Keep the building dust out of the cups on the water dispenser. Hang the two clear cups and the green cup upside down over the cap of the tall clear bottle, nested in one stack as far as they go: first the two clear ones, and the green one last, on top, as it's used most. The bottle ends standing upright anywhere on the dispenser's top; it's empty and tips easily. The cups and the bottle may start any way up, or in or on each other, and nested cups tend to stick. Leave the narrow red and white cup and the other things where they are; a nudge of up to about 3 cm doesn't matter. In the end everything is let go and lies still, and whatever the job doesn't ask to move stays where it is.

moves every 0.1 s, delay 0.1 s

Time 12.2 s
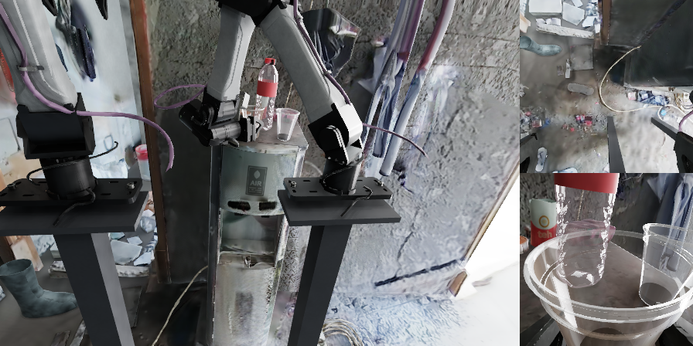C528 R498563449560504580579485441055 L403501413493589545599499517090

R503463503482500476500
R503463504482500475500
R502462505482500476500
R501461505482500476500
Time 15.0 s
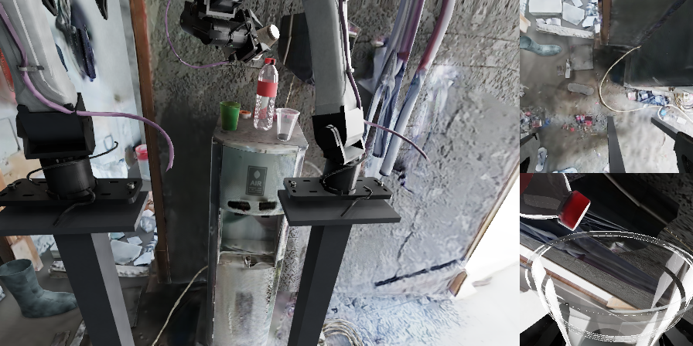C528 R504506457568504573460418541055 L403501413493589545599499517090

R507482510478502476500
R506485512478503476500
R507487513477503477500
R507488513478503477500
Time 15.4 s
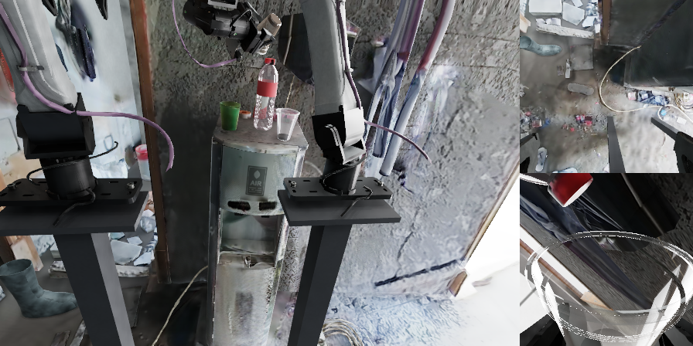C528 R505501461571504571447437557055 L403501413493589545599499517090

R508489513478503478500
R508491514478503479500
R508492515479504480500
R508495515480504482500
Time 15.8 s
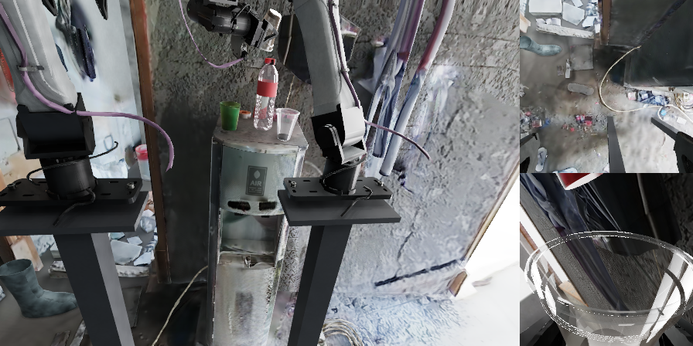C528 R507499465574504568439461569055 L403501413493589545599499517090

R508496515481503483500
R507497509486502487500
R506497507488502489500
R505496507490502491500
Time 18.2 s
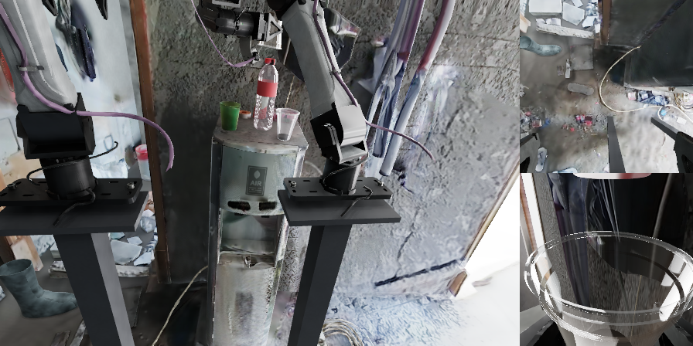C528 R510500474579505561439499579055 L403501413493589545599499517090

R502498500
R501497500
R501497501
R502497501
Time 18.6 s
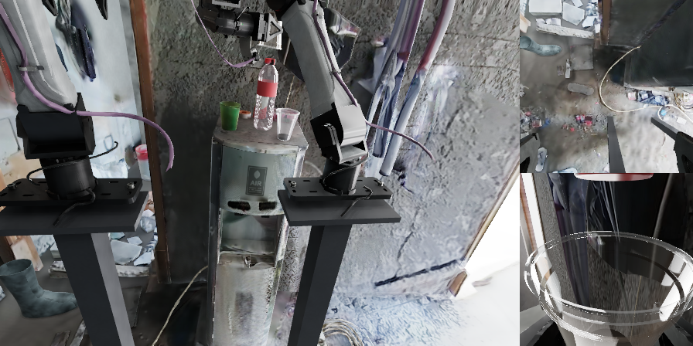C528 R510500474579505561439499579055 L403501413493589545599499517090

R502498500
R502498500
R502498500
R502498500
R501506502
R500513505
R501520505
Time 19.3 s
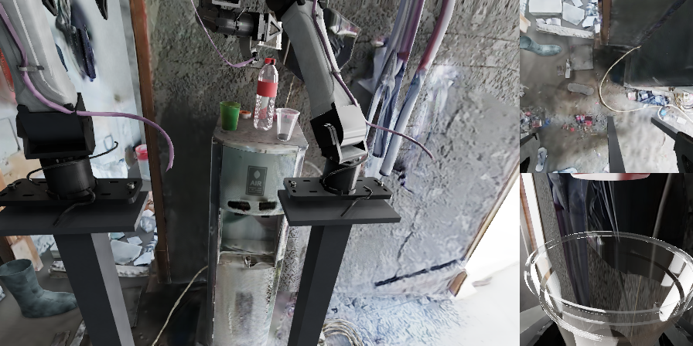C528 R510500475579505561439499579055 L403501413493589545599499517090

R501525503
R501526502
R501524501
R500520501
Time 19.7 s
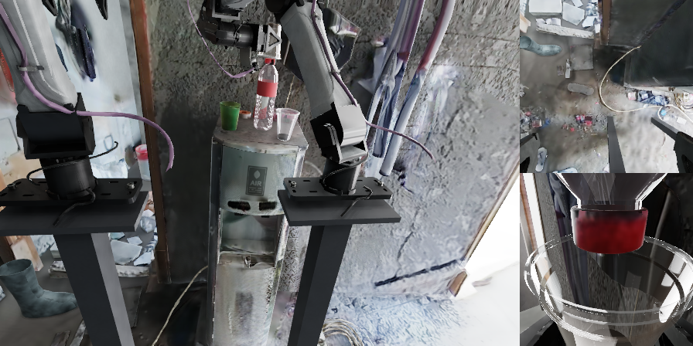C528 R510507475579505561439500579055 L403501413493589545599499517090

R501518501500500500500
R501511501
R501509501
R501509500
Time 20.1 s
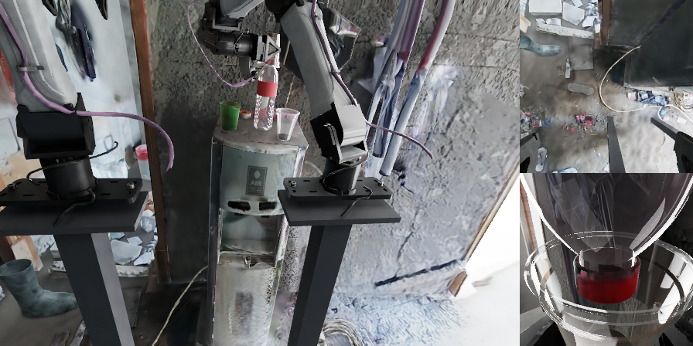C528 R510513475579505561439500579055 L403501413493589545599499517090

R501510500
R502511499499500498500
R502511499
R502509499
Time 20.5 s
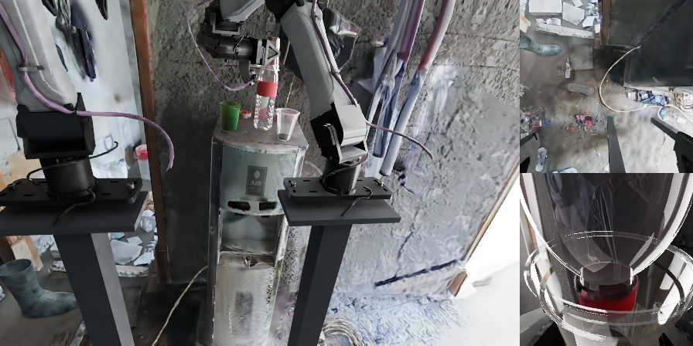C528 R510515475579505561439499579055 L403501413493589545599499517090

R501506500
R501504500499500498500
R501502500
R502501499
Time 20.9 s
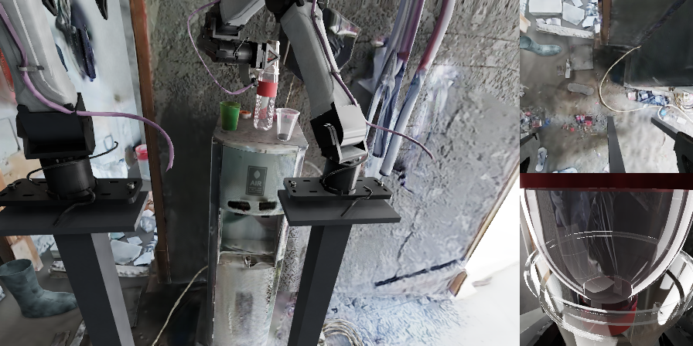C528 R510518475579505561439500579055 L403501413493589545599499517090

hold
R502500499
R502498499
R502497499
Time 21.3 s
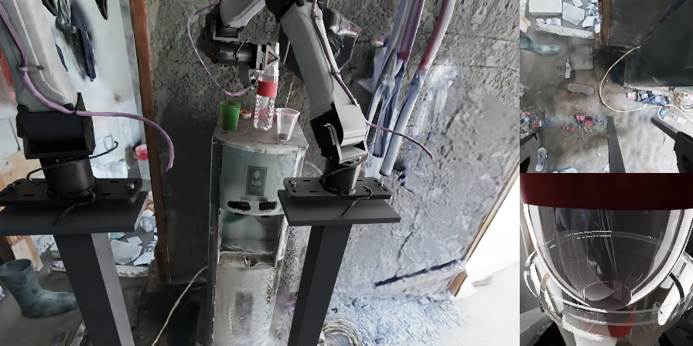C528 R510518475579505561439501579055 L403501413493589545599499517090

R502497499
R502497498
R503497498
R503497498
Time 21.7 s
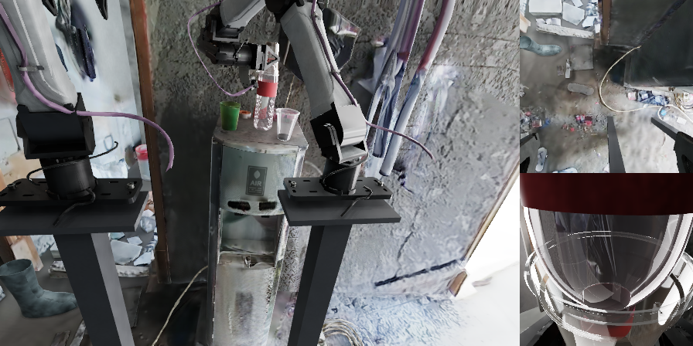C528 R510519476579505561439502579055 L403501413493589545599499517090

R503496498
R502495498
R502495498
R503494498
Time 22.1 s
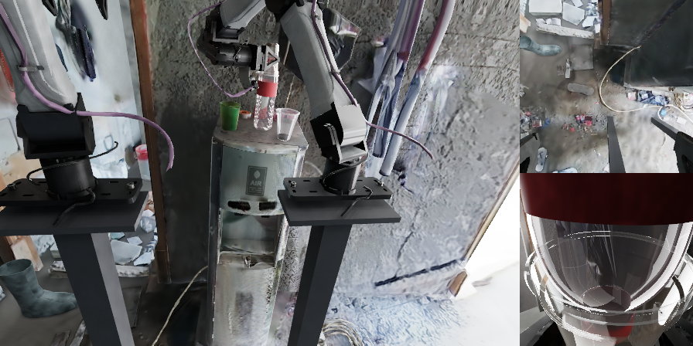C528 R510519476579505561439502579055 L403501413493589545599499517090

R502494498500500499535
R502494498500500499535
R503495498500500499520
R503495498
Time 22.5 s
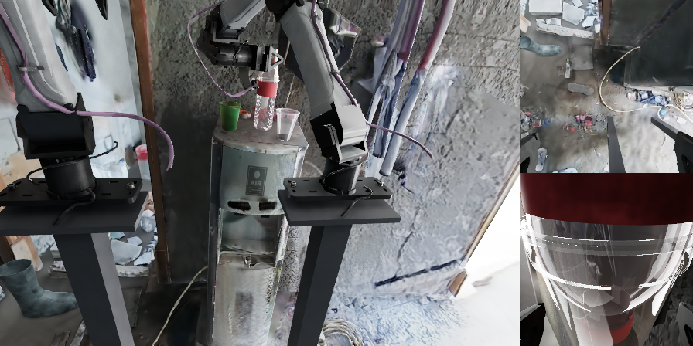C528 R510519476579505561439503579089 L403501413493589545599499517090

R503494498
R503492498
R503490498
R503490497
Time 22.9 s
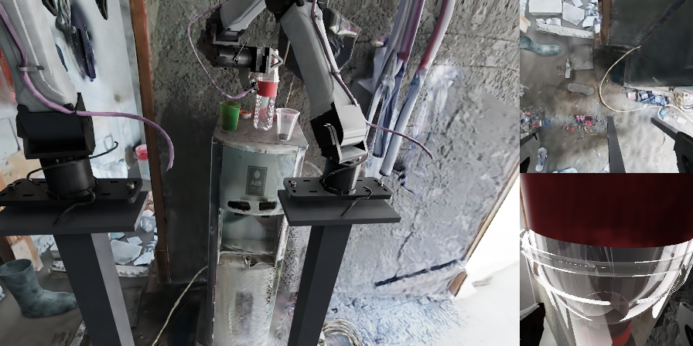C528 R510521476579505561439504579089 L403501413493589545599499517090

R503488497
R503488497
R503488497
R503488497
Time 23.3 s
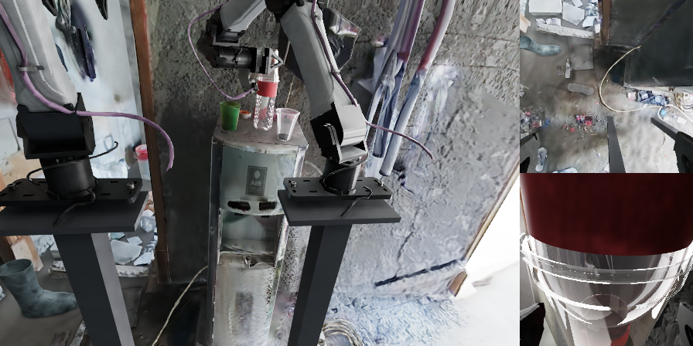C528 R510521476579505561439504579089 L403501413493589545599499517090

R503488497
R504488497
R504488497
R503488497
R503488498
R502489497
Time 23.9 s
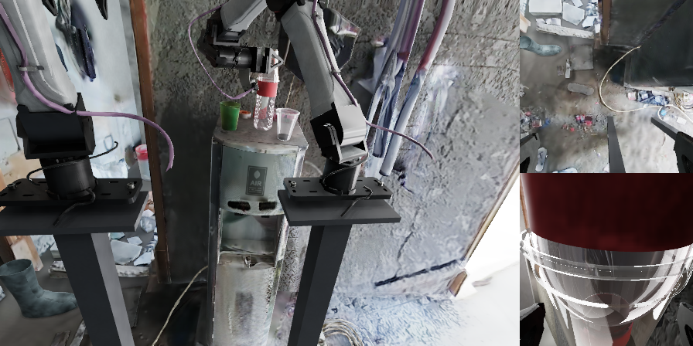C528 R510521476579505561439505579089 L403501413493589545599499517090

R503489497
R503489497
R503489497
R503489497
R503489497
R502490498
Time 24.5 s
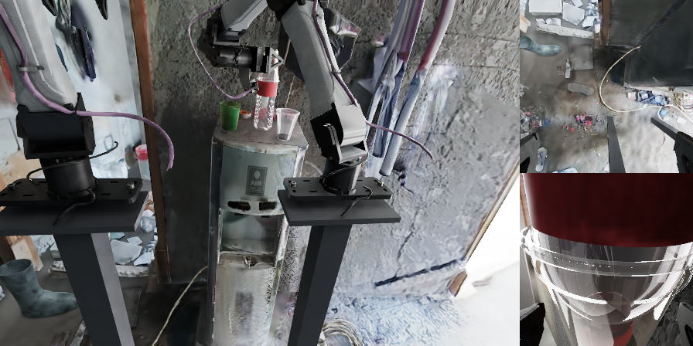C528 R510520475579505561439504579089 L403501413493589545599499517090

R501494499
hold
hold
hold
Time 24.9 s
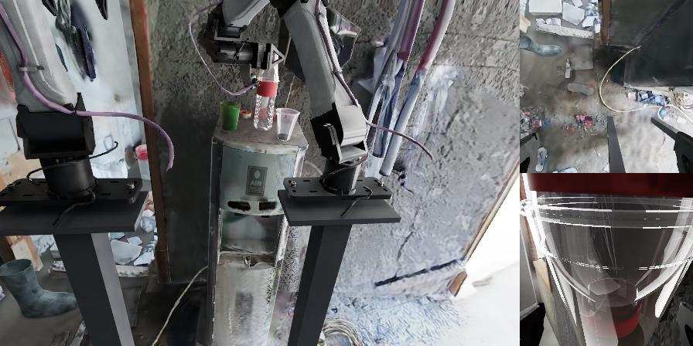C528 R511518475579504561439502579089 L403501413493589545599499517090

R488500492503496502500
R475498484506492505500
R471497482507491506500
R467496482513490512500
R471500483517492517500
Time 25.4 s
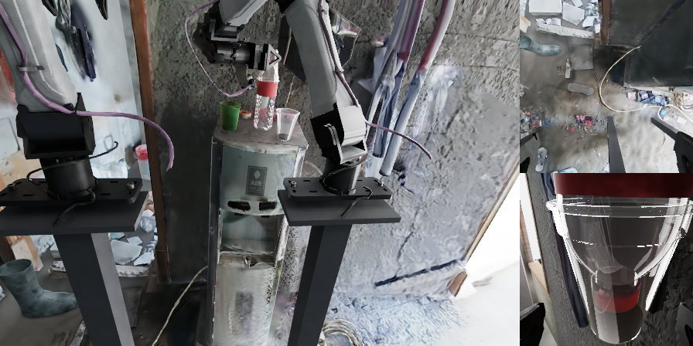C528 R506517471575504566434499575089 L403501413493589545599499517090

R480505485520494521500
R485508487521495523500
R488510487521495525500
R490510488522496526500
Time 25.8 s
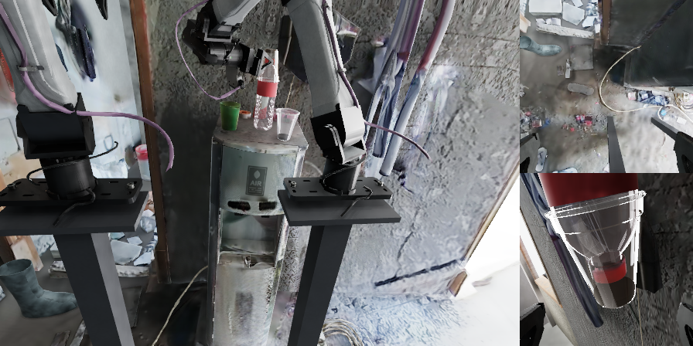C528 R502518466570504571432477569089 L403501413493589545599499517090

R489509489522496528500
R489510490522496529500
R490512490521496529500
R491513490521495529500
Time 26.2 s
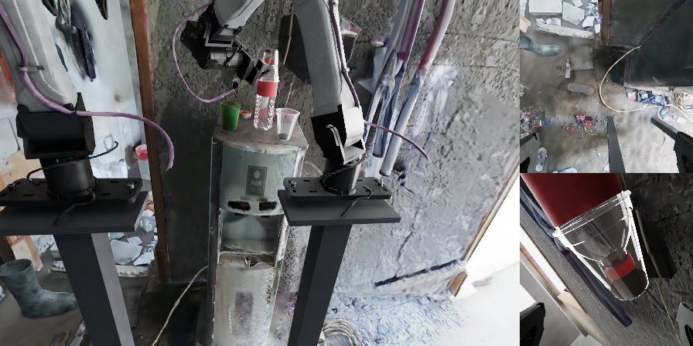C528 R501520461568504573438451561089 L403501413493589545599499517090

R492513491521495530500
R491513492521495531500
R489511494521495532500
R488512495521495532500
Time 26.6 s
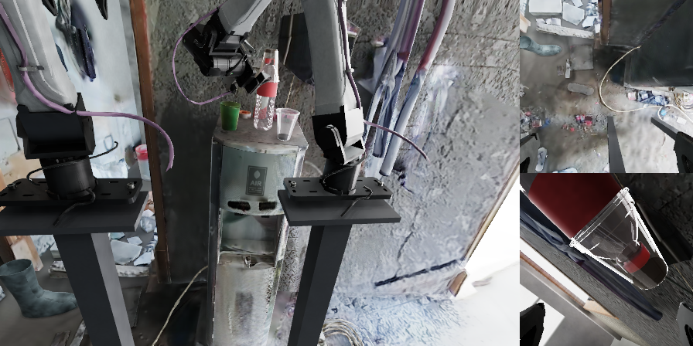C528 R502524457566504575449429548089 L403501413493589545599499517090

R489514494520495532500
R490515494520495532500
R490515494520494533500
R490514494520494533500
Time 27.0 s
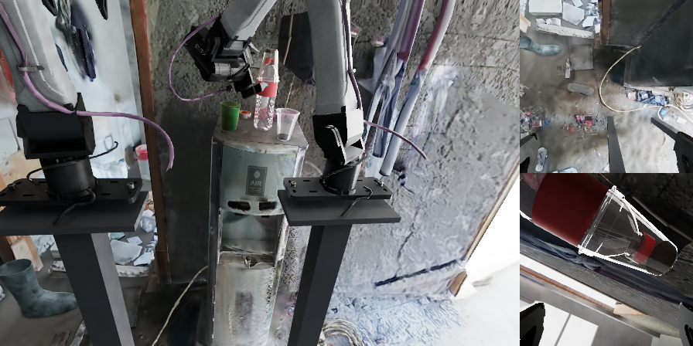C528 R503527454564504577466412532089 L403501413493589545599499517090

R490513495520494533500
R489512496520494534500
R489513496520494534500
R489514496520494534500
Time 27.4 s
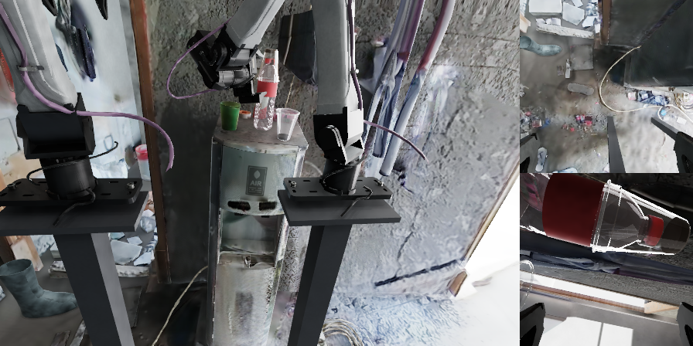C528 R504530451562504578487402515089 L403501413493589545599499517090

R489514496520494535500
R489514496520494535500
R490514496520494535500
R490515496520494535500
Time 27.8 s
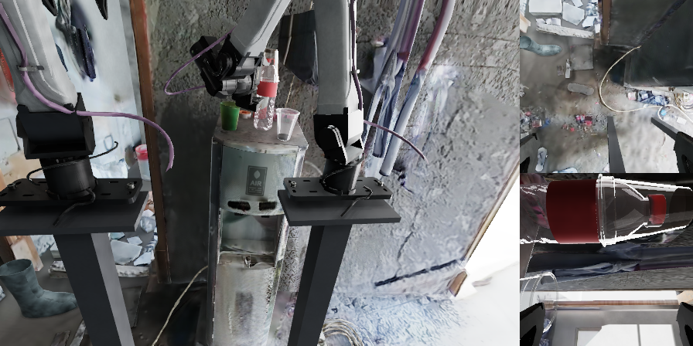C528 R505534448560505580510401498089 L403501413493589545599499517090

R490516496520494535500
R489516497520494536500
R489517498520494536500
R490519498519494536500
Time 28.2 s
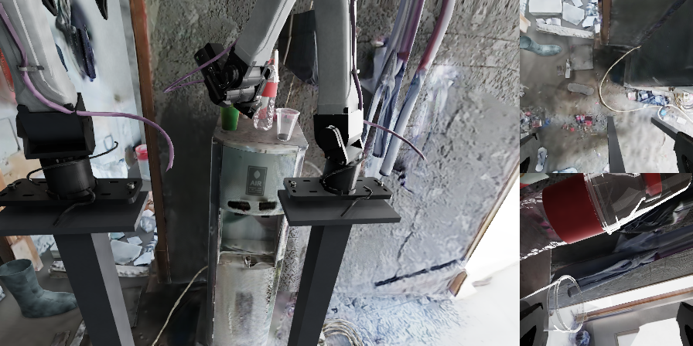C528 R506538445558505581534408481089 L403501413493589545599499517090

R491522498519494535500
R491525498518494534500
R491528499518494533500
R492528500518494534500
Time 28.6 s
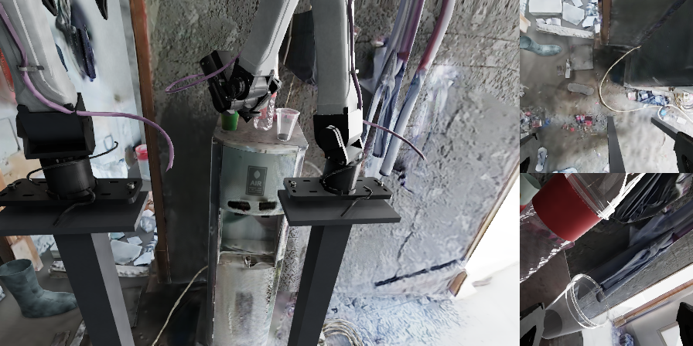C528 R508542443557505582556425466089 L403501413493589545599499517090

R493528501518494534500
R493527502518494535500
R495527503518495534500
R496527504518496533500
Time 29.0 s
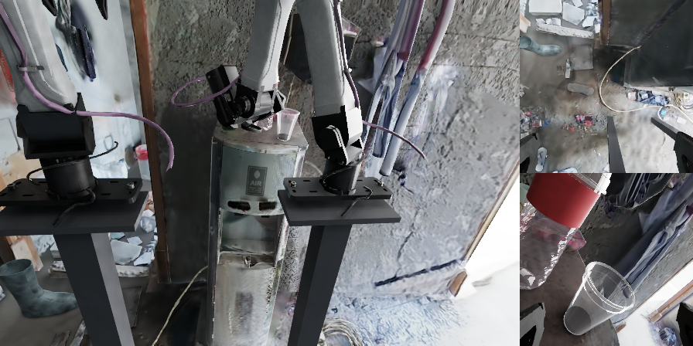C528 R510549442555505583572447456089 L403501413493589545599499517090

R498526506517497531500
R499523507515497529500
R499518507512497524500
R498516507511497521500
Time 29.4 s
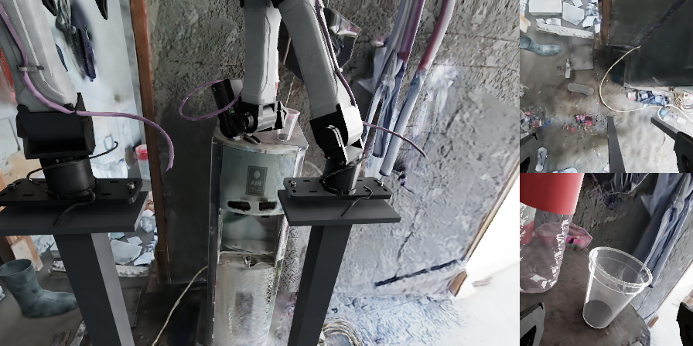C528 R512555442556505583580471448089 L403501413493589545599499517090

R497516507509497518500
R498517507508497516500
R496513507506496513500
R496513507506496513500
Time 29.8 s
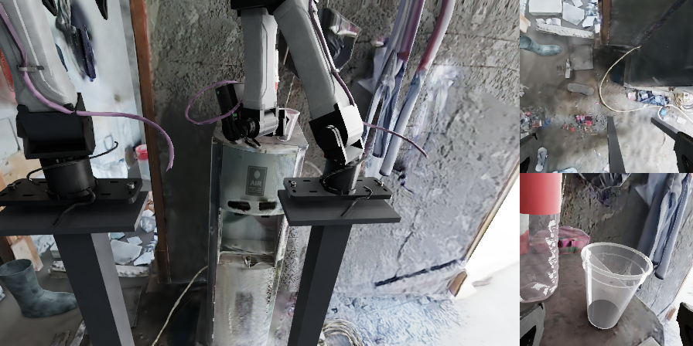C528 R514557442557505582582485444089 L403501413493589545599499517090

R497512508506496513500
R496512508504496511500
R495512508503496509500
R494512507503496508500
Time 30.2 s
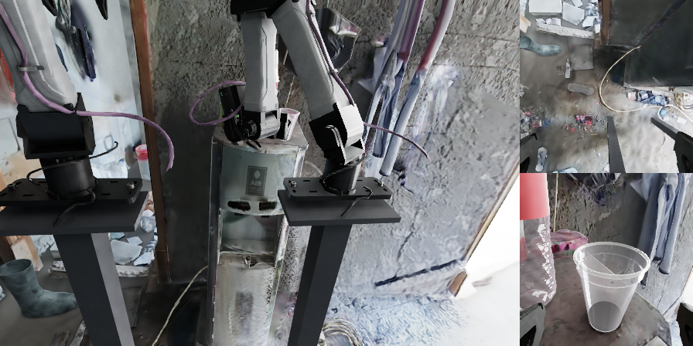C528 R515558443558505581581494442089 L403501413493589545599499517090

R493512507502495507500
R493511507501495506500
R492510506501495505500
R491510506501495505500
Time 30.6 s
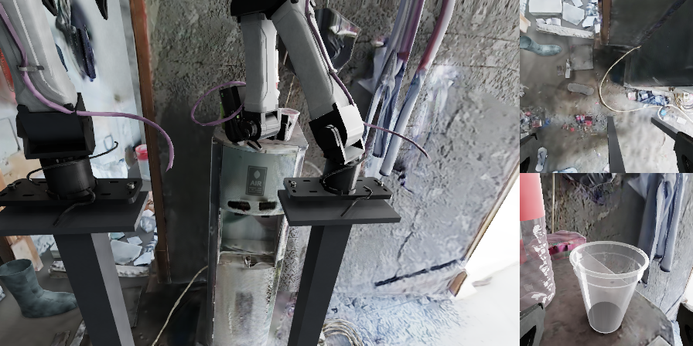C528 R516559444559505581581497441089 L403501413493589545599499517090

R491510506500495504500
R491510506500495504500
R492510505500495504500
R492510505500495504500
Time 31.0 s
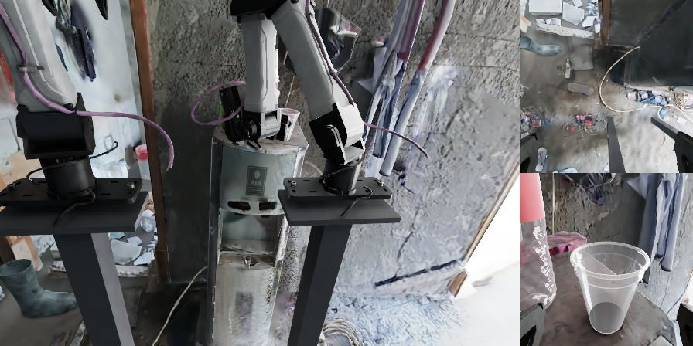C528 R516558444559505581581498441089 L403501413493589545599499517090

R492510505500494503500
R492510505499494503500
R492510505499495503500
R492510505499495502500
